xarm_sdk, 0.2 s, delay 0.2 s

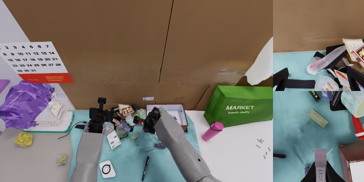R 511 6 138, 0 26 -97, 98 -21 -6, 14. L 594 271 246, 79 8 -61, -2 -99 -15, 89. Base. Camera 158 60 968, 63 1 -77, 1 -100 -1
right.set_servo_cartesian([510.6, 5.8, 138.0, -176.7, -14.8, 77.3])
right.set_gripper_position(128)
left.set_servo_cartesian([593.9, 271.1, 245.9, -165.9, -51.2, -12.3])
left.set_gripper_position(843)
base.move(0.0, 0.0, 0.0)

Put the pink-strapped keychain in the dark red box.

right.set_servo_cartesian([548.1, -16.9, 148.9, -176.9, -15.8, 76.3])
right.set_gripper_position(0)
left.set_servo_cartesian([593.9, 271.1, 245.9, -165.9, -51.3, -12.3])
left.set_gripper_position(850)
